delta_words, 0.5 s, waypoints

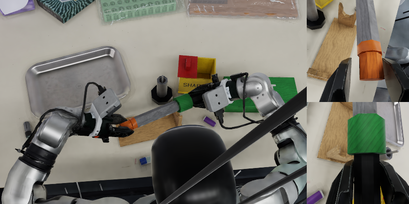R 105 776 440, -82 56 11, -30 -59 75, 27. L -66 760 353, 76 61 20, 44 -27 -86, 36. Camera 908, 0 87 48, 100 0 0

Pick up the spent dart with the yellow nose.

R right 4 down 3 away 3 cw 1 tipright 1 close 27 L left 31 up 20 near 7 ccw 1 tipleft 1 close 1
